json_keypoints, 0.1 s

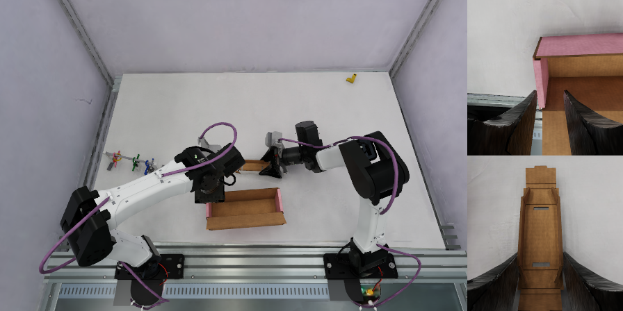R 322 -38 19, 5 93 -35, 100 -6 -3, 45. L 169 120 113, 32 5 -95, 3 -100 -4, 29. Camera -167 21 946, 50 4 -87, 0 -100 -4
{"right": {"points": [316.0, -150.0, 61.2, 289.5, -35.8, 19.9, 354.0, -39.9, 18.1]}, "left": {"points": [130.9, 114.3, 226.5, 170.1, 95.8, 111.9, 168.6, 144.5, 114.0]}}

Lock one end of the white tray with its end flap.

{"right": {"points": [306.6, -141.9, 78.8, 279.9, -27.6, 42.2, 334.0, -27.7, 42.3]}, "left": {"points": [131.0, 114.1, 226.5, 170.2, 95.1, 111.9, 168.7, 144.9, 114.0]}}
